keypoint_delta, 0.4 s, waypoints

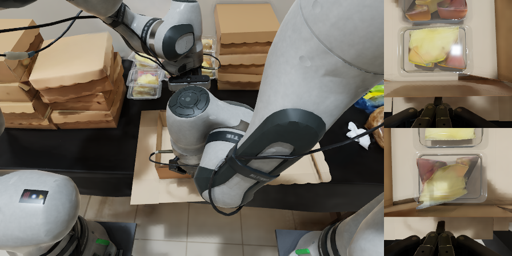R -16 641 306, 0 99 11, 100 0 2, 0. L -19 651 563, 2 98 -21, -100 2 -1, 0. Camera 724, -2 81 59, 100 3 0

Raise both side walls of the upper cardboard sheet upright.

R500500500496500500505500501 L498493475496504525496505526
